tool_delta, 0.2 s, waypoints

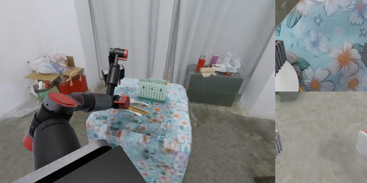R 678 715 -37, 57 69 44, 59 3 -81, 70. L -166 455 855, -8 91 40, 87 -13 47, 70. Base. Head 53 31. Camera 550, 1 51 86, 100 -1 0

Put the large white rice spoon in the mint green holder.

R500500500500500500500 L464451507512472480499 B500500500 E500500
